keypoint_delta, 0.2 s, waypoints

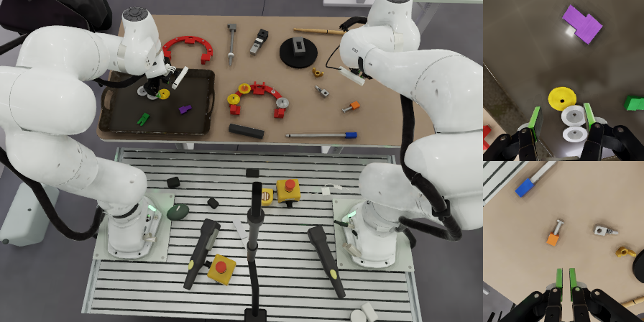R 379 923 711, 5 100 7, -81 0 58, 12. L -302 1031 749, -2 100 0, -35 0 -94, 60. Camera 1073, -1 91 41, 100 1 0

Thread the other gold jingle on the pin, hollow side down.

R500500500500500500500500500 L500513501503501504500500496
